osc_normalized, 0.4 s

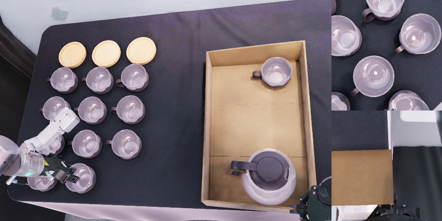R 247 -72 83, -1 71 -71, -100 -1 0, 3. L 293 496 47, 14 -11 -98, -61 -79 0, 4. Camera 160 -1 875, 34 28 -90, 13 -96 -25

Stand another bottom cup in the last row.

[0.000, 0.000, 0.000, 0.000, 0.000, 0.000, 1.00, 0.003, 0.002, -0.004, 0.000, 0.000, 0.000, 1.00]
